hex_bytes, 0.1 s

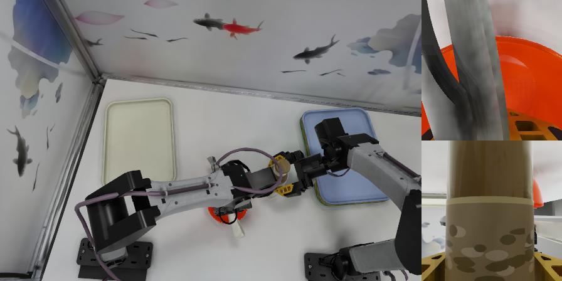R 186 761 225, -85 51 -15, 18 1 -98, 57. L 60 828 168, -1 100 5, 98 0 21, 12. Camera 874, 1 91 40, 100 -2 0

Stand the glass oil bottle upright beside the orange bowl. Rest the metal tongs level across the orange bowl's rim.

800800800800800800D3C7FE7FA80B808812810BB5
